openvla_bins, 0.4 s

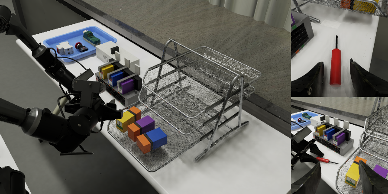R -124 13 824, 19 -32 93, 98 11 -16, 54. L -180 33 1079, 77 64 -3, -45 51 -73, 41. Camera 704, 1 -79 -61

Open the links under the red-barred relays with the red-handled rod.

128 128 128 128 128 128 138 128 128 128 129 128 128 105
